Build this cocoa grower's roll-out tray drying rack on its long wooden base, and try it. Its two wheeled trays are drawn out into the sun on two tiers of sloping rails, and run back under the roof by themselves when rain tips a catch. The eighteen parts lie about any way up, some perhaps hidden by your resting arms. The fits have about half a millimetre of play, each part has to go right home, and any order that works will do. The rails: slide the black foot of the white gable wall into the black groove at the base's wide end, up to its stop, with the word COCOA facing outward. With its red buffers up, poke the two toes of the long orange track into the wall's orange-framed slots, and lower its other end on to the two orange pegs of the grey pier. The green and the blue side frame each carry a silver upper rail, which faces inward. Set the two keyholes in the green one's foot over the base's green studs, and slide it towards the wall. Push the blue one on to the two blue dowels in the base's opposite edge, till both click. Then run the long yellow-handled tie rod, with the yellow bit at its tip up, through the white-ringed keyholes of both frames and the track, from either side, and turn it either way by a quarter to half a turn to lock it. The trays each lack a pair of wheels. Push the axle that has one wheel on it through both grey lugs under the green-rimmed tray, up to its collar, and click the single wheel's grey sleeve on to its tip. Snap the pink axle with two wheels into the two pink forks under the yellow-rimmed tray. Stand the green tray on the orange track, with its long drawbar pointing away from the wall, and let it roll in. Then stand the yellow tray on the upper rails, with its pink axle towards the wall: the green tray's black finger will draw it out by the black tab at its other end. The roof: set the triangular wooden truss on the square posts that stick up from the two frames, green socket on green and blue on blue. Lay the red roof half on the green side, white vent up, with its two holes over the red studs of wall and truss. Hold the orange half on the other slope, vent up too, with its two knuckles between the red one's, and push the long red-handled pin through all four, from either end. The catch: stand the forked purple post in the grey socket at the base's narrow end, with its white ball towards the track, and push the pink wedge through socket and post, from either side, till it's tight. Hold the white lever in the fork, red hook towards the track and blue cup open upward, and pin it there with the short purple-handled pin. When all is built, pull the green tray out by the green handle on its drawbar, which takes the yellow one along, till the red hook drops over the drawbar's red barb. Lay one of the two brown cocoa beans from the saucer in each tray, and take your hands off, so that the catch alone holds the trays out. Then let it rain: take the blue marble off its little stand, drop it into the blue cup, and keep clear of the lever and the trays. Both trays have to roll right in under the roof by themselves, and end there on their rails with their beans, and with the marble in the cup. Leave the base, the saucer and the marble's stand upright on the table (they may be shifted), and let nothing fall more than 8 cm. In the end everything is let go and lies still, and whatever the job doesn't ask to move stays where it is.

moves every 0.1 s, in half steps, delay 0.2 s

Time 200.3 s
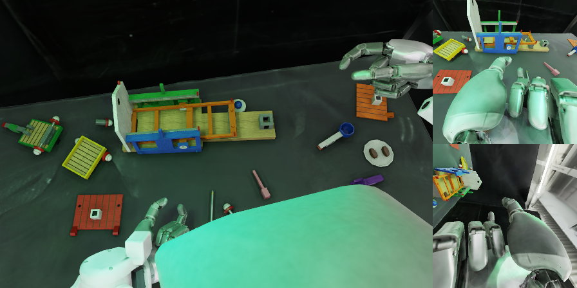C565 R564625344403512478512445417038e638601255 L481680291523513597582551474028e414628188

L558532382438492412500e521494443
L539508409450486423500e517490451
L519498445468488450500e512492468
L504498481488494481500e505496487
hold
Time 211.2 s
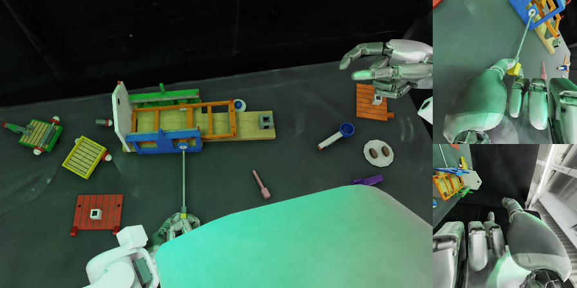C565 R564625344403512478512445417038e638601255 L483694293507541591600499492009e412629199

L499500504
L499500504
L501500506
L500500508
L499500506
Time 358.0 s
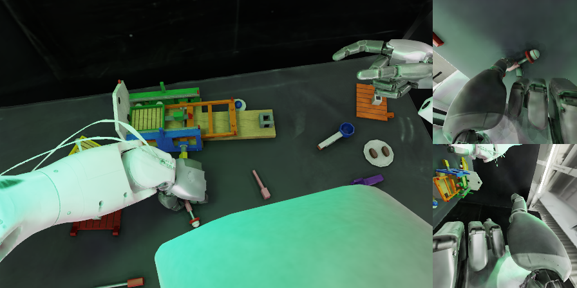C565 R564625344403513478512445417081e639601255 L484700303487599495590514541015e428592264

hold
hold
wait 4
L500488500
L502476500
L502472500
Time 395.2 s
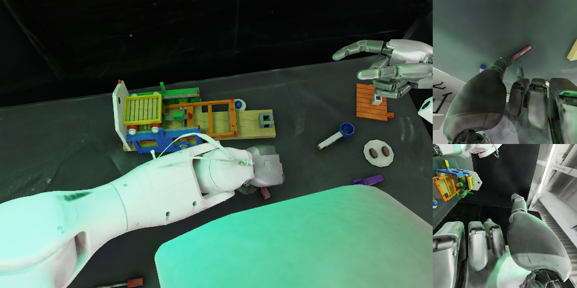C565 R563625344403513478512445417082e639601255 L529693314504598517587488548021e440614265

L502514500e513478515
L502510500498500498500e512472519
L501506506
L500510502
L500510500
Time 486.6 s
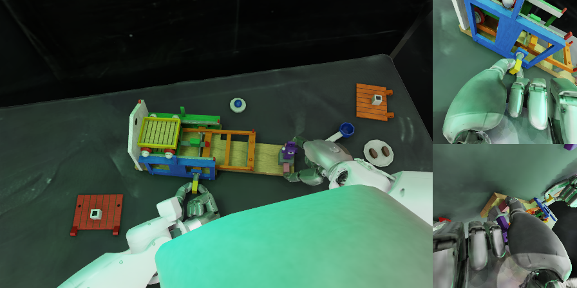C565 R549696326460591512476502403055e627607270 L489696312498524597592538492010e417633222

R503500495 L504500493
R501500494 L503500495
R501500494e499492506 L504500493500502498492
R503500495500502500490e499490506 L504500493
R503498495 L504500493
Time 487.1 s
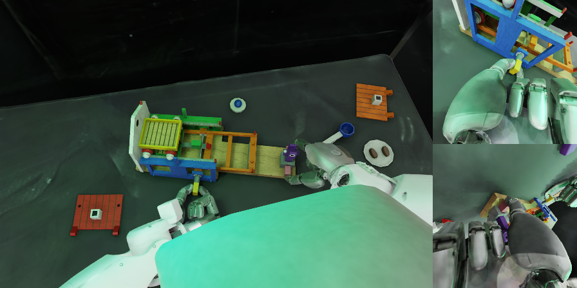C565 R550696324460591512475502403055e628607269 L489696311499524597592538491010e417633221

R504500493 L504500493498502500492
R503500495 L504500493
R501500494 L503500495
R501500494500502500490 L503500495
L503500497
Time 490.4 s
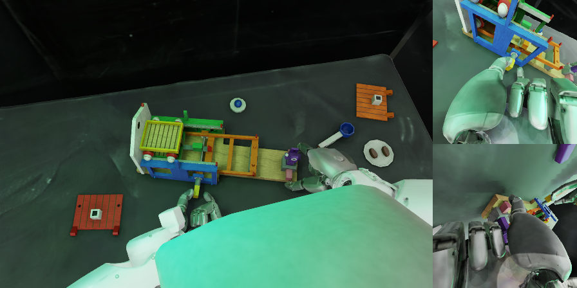C565 R551696322460591513473502404069e628606269 L492689305500524597592538491025e414631219

L500474498
L500476500
L500488500500502500510
L500498500500502500510
L500500500500500500506
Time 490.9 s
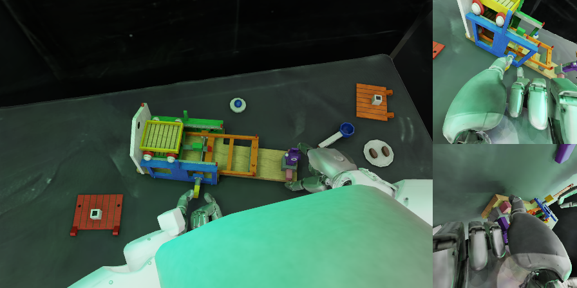C565 R551696322460591513473502404069e628606269 L492685303500524597592538490027e413629218

hold
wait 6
L498498500e500500498
L494492501505502505500e497500493
L487484503512504511500e495498485
L481476504517506516500e495498476
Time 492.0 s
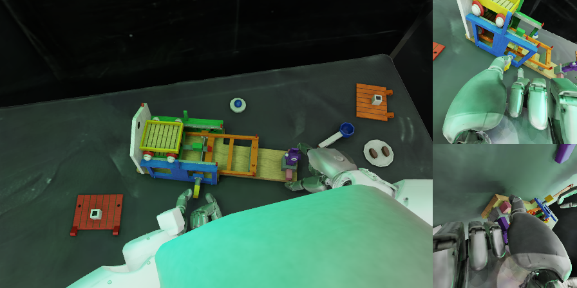C565 R551696322460591513473502404069e628606269 L492684303501524597592538490034e412629217

L473470500522508521500e493494470
L469464499525508526500e490492465
L465460500528510529500e490490463
L464454498529510533500e491486461
L464452496530510538500e491484461
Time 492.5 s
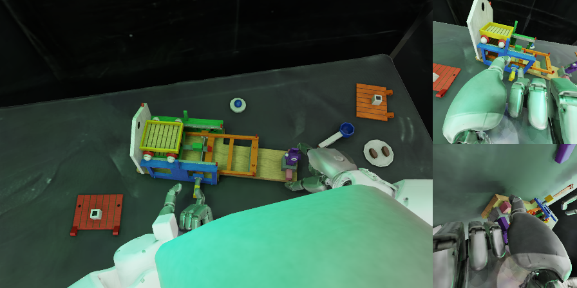C565 R551696322460591513473502404069e628606269 L485675304506501600580559495034e411627209

L464450494530510540500e490482463
L465448492529508542500e490480465
L469448491529508542500e491480467
L476450490527508541500e492480472
L479454491524506538500e491480475
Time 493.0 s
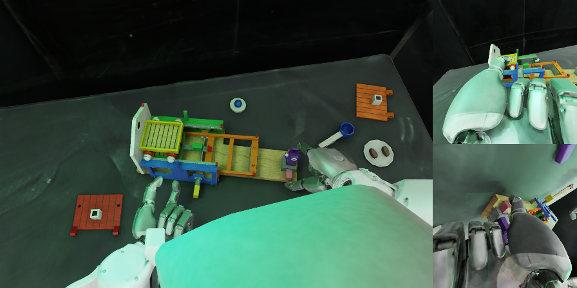C565 R551696322460591513473502404069e628606269 L476662303517479596556582508034e408623201

L483460492521506532500e492482480
L488466491517506526500e493484484
L494476492512504521500e496488489
L497486495508502512500e497494495
L498494500e498498498
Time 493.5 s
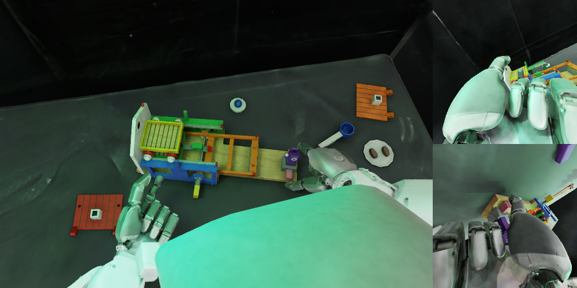C565 R551696322460591513473502404069e628606269 L472651301530468590530592523034e406619195

hold
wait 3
Le500500500
L498500502503500505500e500500502
L495498505508502510500e500500502
L490498508511502515500e499498504
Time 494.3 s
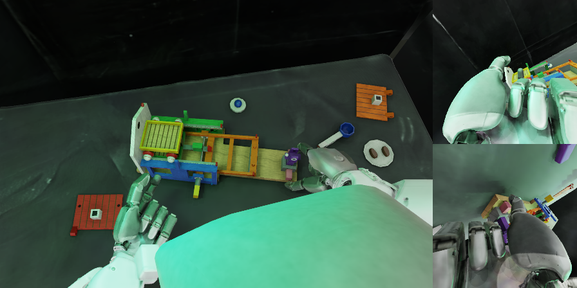C565 R551696322460591513473502404069e628606269 L471650301532467588527593525034e406618195

L487496511512502519500e496496507
L487496513515504524500e496496507
L487496513518506529500e496496507
L487496511520506531500e496494509
L487496511521508536500e495494511
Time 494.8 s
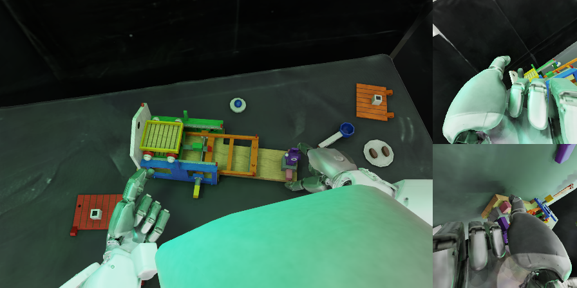C565 R551696322460591513473502404069e628606269 L468649304543463583509593537034e406617196

L487498513524508538500e495494511
L487502511524510540500e495494513
L490502510525512545500e495492511
L492506508524514547500e495490511
L492510506524516549500e495490511
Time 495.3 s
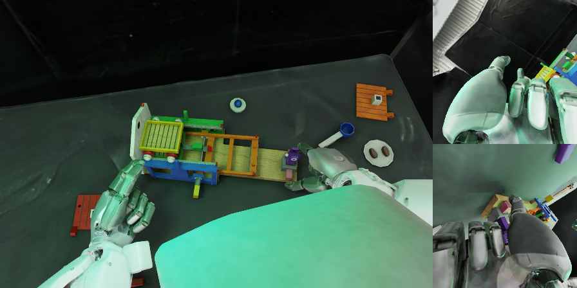C565 R551696322460591513473502404069e628606269 L465649307560465572484583554034e405616199

L491514502523516550500e493488511
L490520500523518550500e493488511
L490526498523520552500e495488511
L489532495522520554500e495488511
L483538494520520556500e495488511
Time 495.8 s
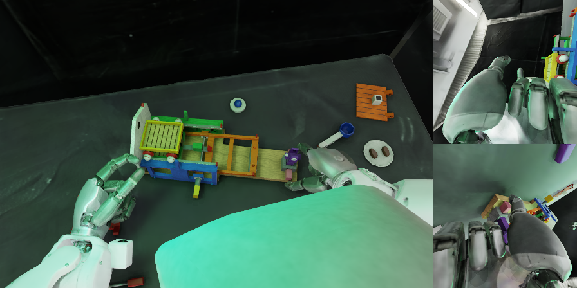C565 R551696322460591513473502404069e628606269 L463652308583485554462555574034e403613202

L479542491518522555500e494486509
L476548490514522555500e496488509
L470552489512522554500e496488507
L462554487512522554500e496488507
L458556486510522554500e496486507
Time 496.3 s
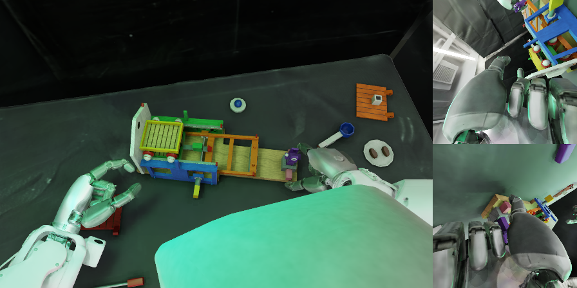C565 R551696322460591513473502404069e628606269 L458664306590523537459520589034e402610204

L455554483507520551500e496486507
L448554484505520548500e497488505
L442552485504518546500e497490505
L442546483502518544500e497490503
L442544483501516541500e497490503
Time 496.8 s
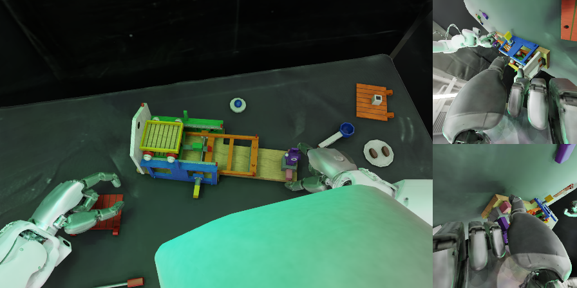C565 R551696322460591513473502404069e628606269 L446678302576561524473497596034e401607206

L442540485500514537500e497492503
L445532487501514533500e497492503
L450528486500512529500e498492502
L458522488499510524500e498494502
L465518490498508518500e500496500
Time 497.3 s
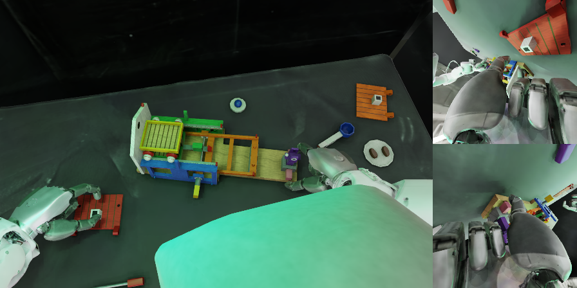C565 R551696322460591513473502404069e628606269 L430689298552584515490489599034e400605207

L473514492499504514500e500496500
L485508494500502508500e500496500
L494502499e500498500
hold
hold
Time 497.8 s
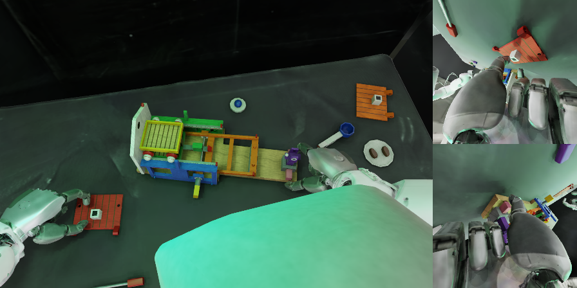C565 R551696322460591513473502404069e628606269 L424692296543589512494489599034e400604207

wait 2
R510492500
R518486500
R524484503
R524484503
R518486502
R517484498495506503500
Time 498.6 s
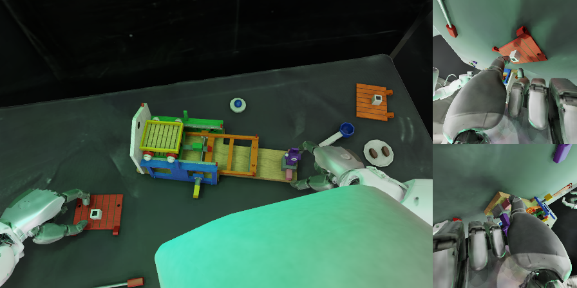C565 R554694322460591513474502404069e631604266 L424692296543589512495489599034e400604207

R518480494492514506500
R517478496492516506500
R511486498495510503500
R508492494492516506494
R507490487485526511494
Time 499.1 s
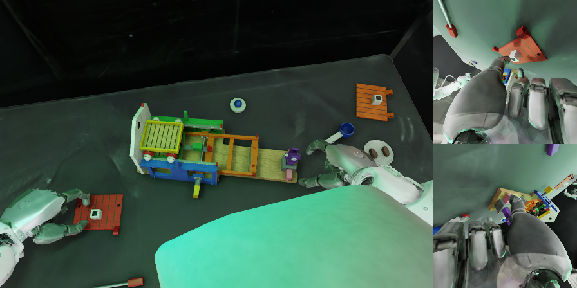C565 R558690321458590512466496406069e634601262 L424692296543589512495489599034e400604207

R509490486482530514494
R508488492485530513500
R508490492485530513500e492468519
R506488491487530513500
R507492487485530513500
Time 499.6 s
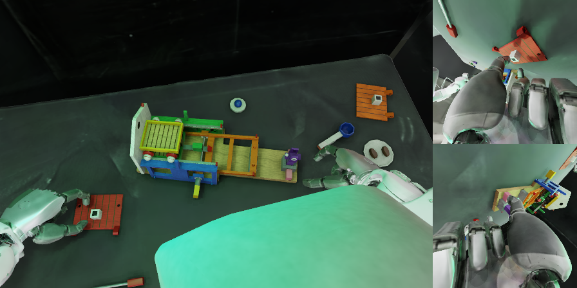C565 R561688317450586511443477421063e634595264 L424692296543589512495489599034e400604207

R507494487485530513500
R509494488484530515492
R509494488482530514492
R509496488483530512495
R507494487485530513500
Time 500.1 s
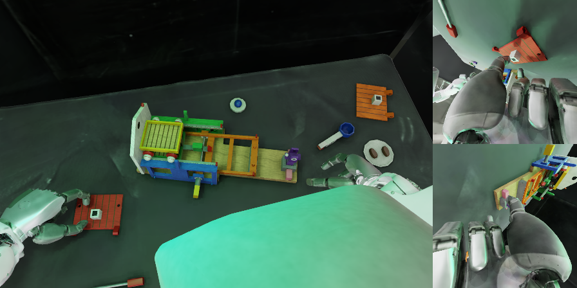C565 R563686314443581513430460442056e635593263 L424692296543589512495489599034e400604207

R507496485484530515500
R509498486484530515500
R509496488485530513500e503490495
R509496488485530513500e502488498
R505494497492518508500
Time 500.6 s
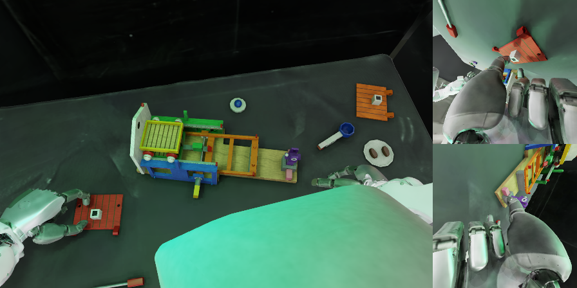C565 R565686310437576517423443470053e637593260 L424692296543589512495489599034e400604207

R506498493492516506493
R504498491490520508493
R504498491490518508500e500492498
R506498493490518508500e500488500
R505496497492516508500
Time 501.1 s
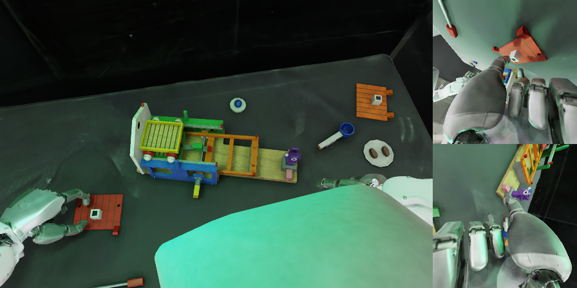C565 R566685307435572522425435491046e638592258 L424692296543589512495489599034e400604207

R505498495492516508500
R504498493492514506500
R504500493493512505495
R503500495492514506495e500490502
R505498495492514506500e499488504
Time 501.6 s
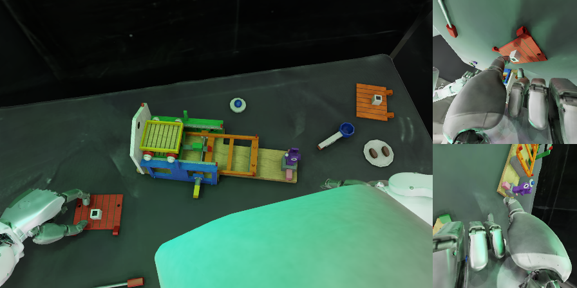C565 R568685305433570526429430507045e639592257 L424692296543589512495489599034e400604207

R502496498495512505500
R503498497495510505500
R503500495495512505500
R503500495492514506500
R503498497493512505500
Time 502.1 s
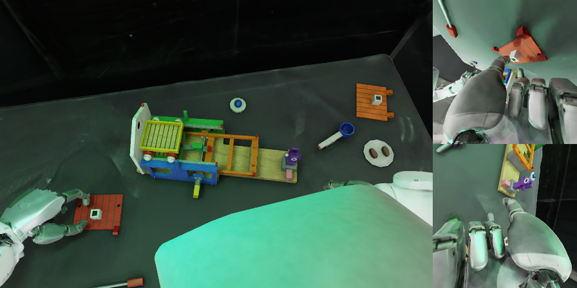C565 R569685304433568529435427520041e639590256 L424692296543589512495489599034e400604207

R505498495493512505500
R503498497495510505500
R502500498497506503500
R500500500
hold
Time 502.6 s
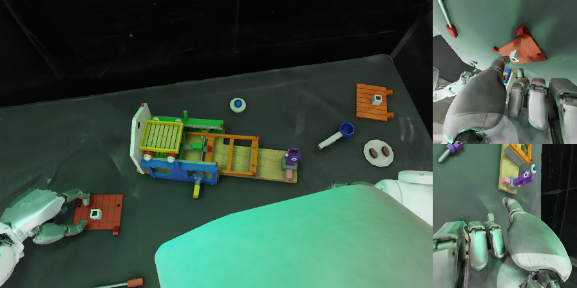C565 R569684302433567532441426531041e639589255 L424692296543589512495489599034e400604207

hold
R504498493492514506500
R507498487485526511500
R509498488485530513493
R509498490485530513493
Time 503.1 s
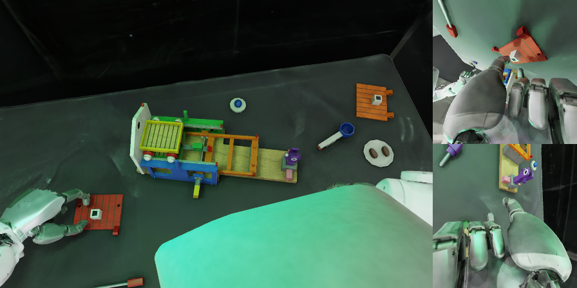C565 R570684301433566534446425538041e640590254 L424692296543589512495489599034e400604207

R509500488485530513500
R509500488485530513500
R509500486482530514500
R509500488484530515500
R509500488485532513500
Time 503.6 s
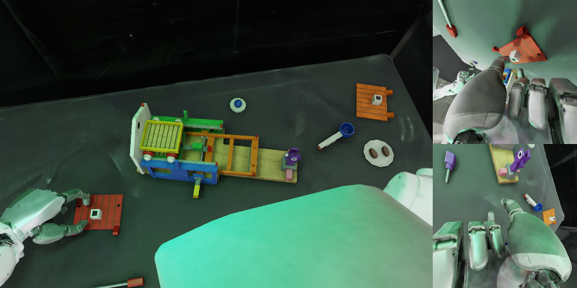C565 R572684297436563543469427562034e642590249 L424692296543589512495489599034e400604207

R509502486483532512500
R509500490485530513500
R509500488485530513500
R506504491484530515500
R503502497492516508500
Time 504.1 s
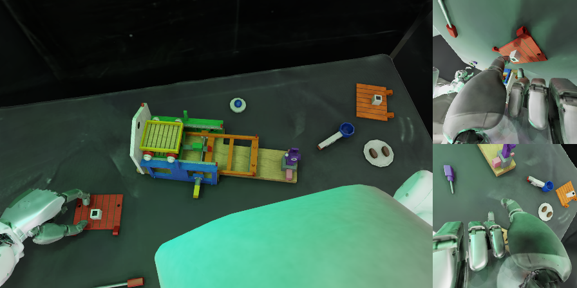C565 R574685293442563551501438578034e644593242 L424692296543589512495489599034e400604207

hold
hold
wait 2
R503502495493514505500
R507504487485526511500
R510508484485528513500
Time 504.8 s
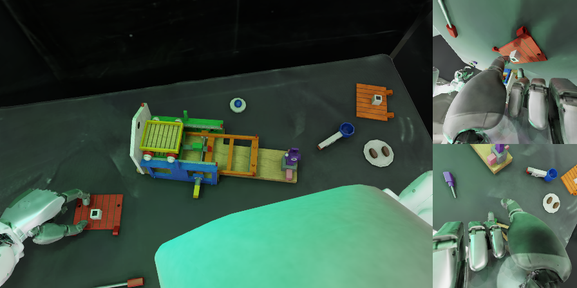C565 R574685292445563554513442581034e645595238 L424692296543589512495489599034e400604207

R512510484485528513500
R509506488485528513500
R509506488485528513500
R509506488485528513500
R509506488485528513500e501492486
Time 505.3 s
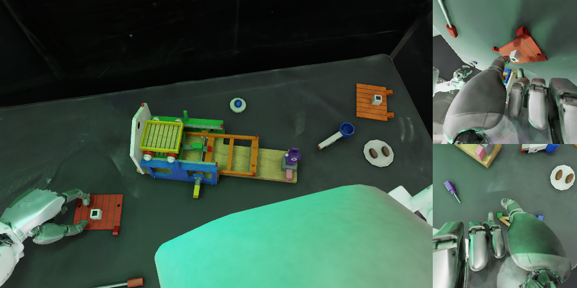C565 R576687288452565558541458581034e646598231 L424692296543589512495489599034e400604207

R509506488485528513500e502486492
R508508483485526511500
R506504491490518506500
R506502493492516506500
R506504491490518508500
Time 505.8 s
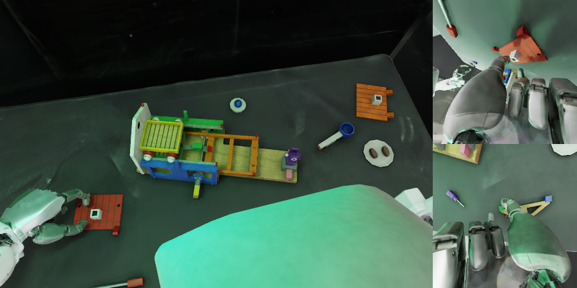C565 R578688285458568560561472574034e646598227 L424692296543589512495489599034e400604207

R508504492490518508500e502486500
R506504493492516508500e501484504
R504506491490514508500
R506504493492514506500
R506502493493514505500
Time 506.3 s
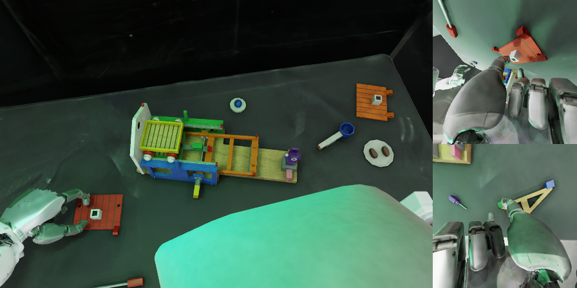C565 R579689283462570560575485565034e646596225 L424692296543589512495489599034e400604207

R503502497495508503500
R500504500e501490515
R500506502500502500500e502488519
R498508500498502502500
R500508502
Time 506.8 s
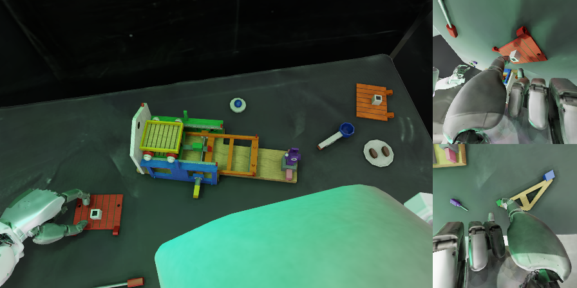C565 R580690282465572560579488560034e646595225 L424692296543589512495489599034e400604207

R500508502500502500500
R500506502500504500500
R498506502
R497508503498502502500
R500506502
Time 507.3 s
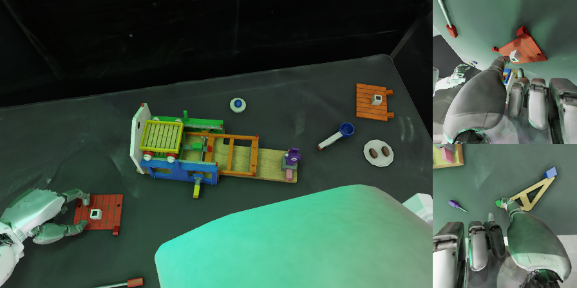C565 R580691283465572560580489559034e646595228 L424692296543589512495489599034e400604207

hold
hold
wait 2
R497506503
R496512507
R494514507
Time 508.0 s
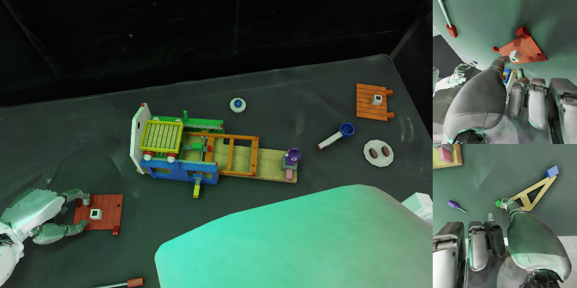C565 R579693283465572560581490558034e646595230 L424692296543589512495489599034e400604207

R495512505
R497512505
R497506503
R498506502
R498508502
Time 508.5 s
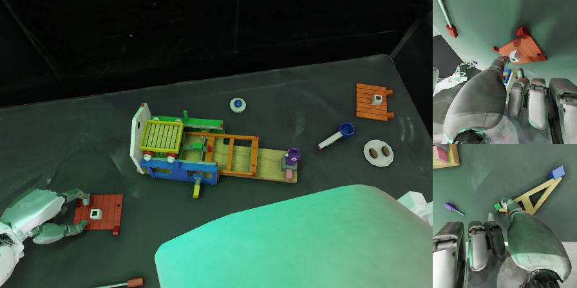C565 R579695285465572560581490558034e645595236 L424692296543589512495489599034e400604207

R497508503
R497506503
R497506503
R497506503502500500500
R497506503
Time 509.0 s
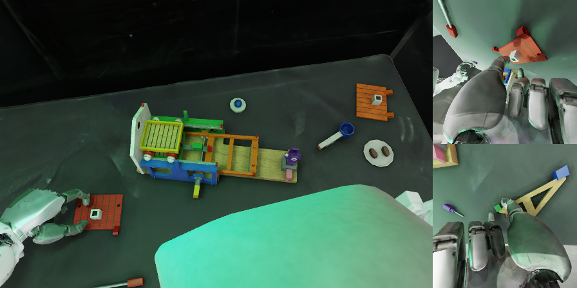C565 R578697286465572560581490558034e645595239 L424692296543589512495489599034e400604207

R500506502
R500506502
R498506502
R498506500500500502484
R500506500500500502484
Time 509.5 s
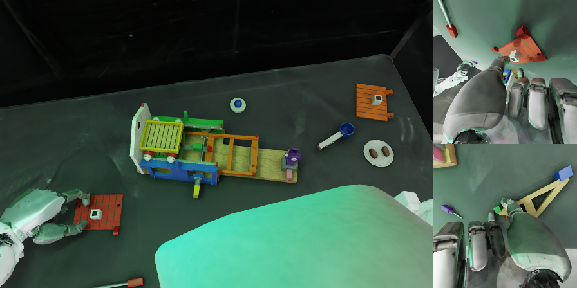C565 R577699286465571561581490558034e644595241 L424692296543589512495489599034e400604207

R500506500500500500494
R500506500
R500506498
R500504498500500500483
R500502498500500498483
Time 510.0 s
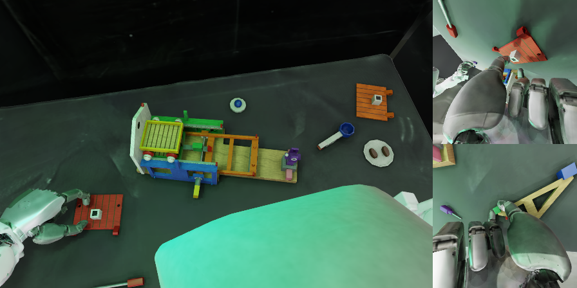C565 R577700286464571561581491558017e644595243 L424692296543589512495489599034e400604207

R500502498500500498489
R500502498498500500489
R502502498498500500489
hold
hold
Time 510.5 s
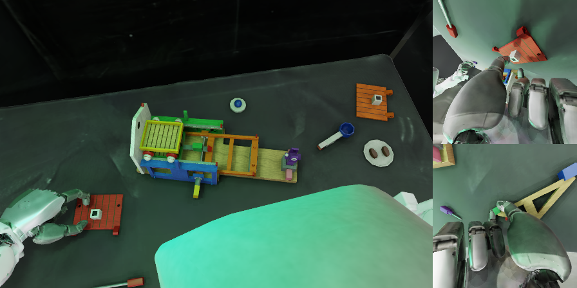C565 R577700287465571561581491558013e644595243 L424692296543589512495489599034e400604207

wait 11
R500490498
R500478498
R500480502
R500480502
R500474500
R500482502
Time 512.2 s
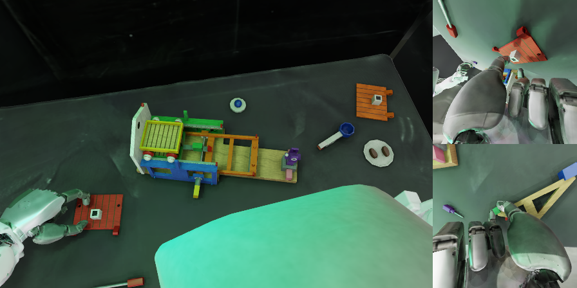C565 R578697286465572560581490558013e645595239 L424692296543589512495489599034e400604207

R500490502
R500492502
R500494500
R498498500
hold
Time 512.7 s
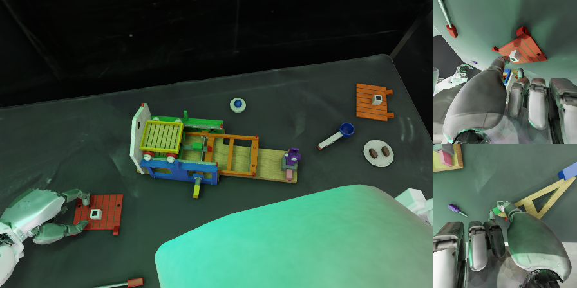C565 R578694286465572560581490558013e645595235 L424692296543589512495489599034e400604207

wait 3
L502508500
L504514501
L506516499
L504514499
L504512501
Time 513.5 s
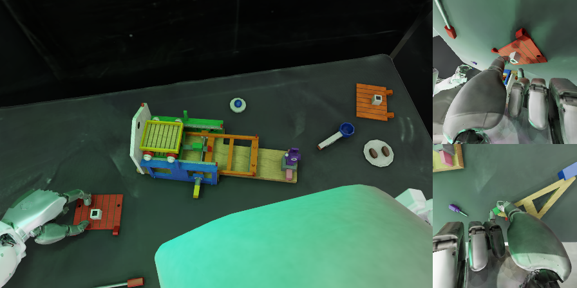C565 R577694286465572560581491558013e645595235 L425694296543589512495489599034e400605208

L504510501
L502508500
L502510500
L504510501
L504508499
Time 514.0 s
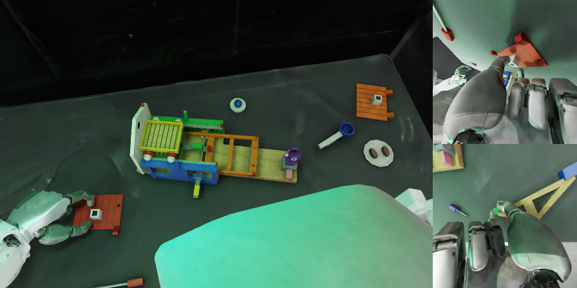C565 R577694286465572560581491558013e645595235 L425696296543589512495489599034e401607209

L502508500
L502508500
L502508500
L502508500
L504508499
